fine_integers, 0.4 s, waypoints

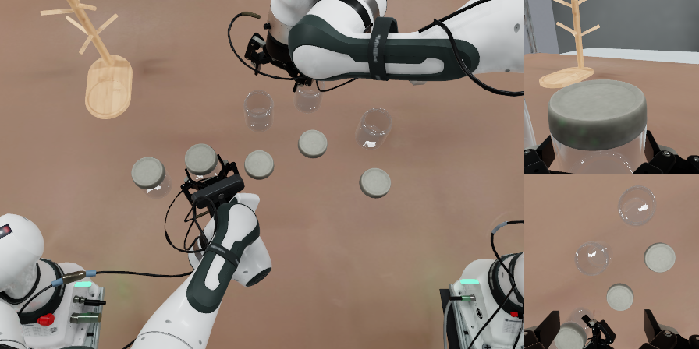R 421 -8 281, 0 12 -99, -43 -90 -11, 89. L 321 187 54, 88 42 -23, 43 -90 -1, 89. Camera -91 17 1042, 36 1 -93, -1 -100 -1
42097,-786,28065,-29481,6612,462,8860,32095,18684,5403,-22108,-4865,-17479,8854

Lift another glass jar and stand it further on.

43668,2207,29708,-28601,8759,1571,8860,32055,18875,5999,-22204,-5092,-17376,4429
